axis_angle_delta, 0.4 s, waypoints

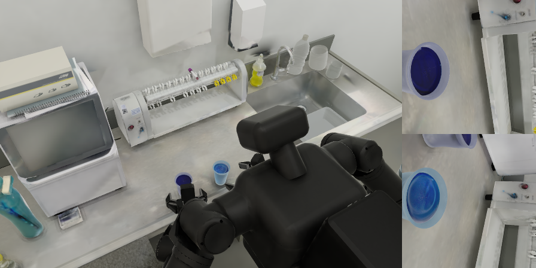R 306 -54 72, 81 47 -35, 50 -87 0, 107. L 321 136 72, 89 -30 -35, -32 -95 0, 107. Camera -293 402 1100, 60 -33 -73, -48 -88 0

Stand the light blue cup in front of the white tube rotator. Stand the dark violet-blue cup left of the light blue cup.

right position: 4.1 2.2 -1.4; rotation: 0.41 -0.91 0.00 0.7; gripper: 8.9
left position: 4.7 -1.7 -1.3; rotation: -0.23 -0.79 0.57 0.8; gripper: 8.9
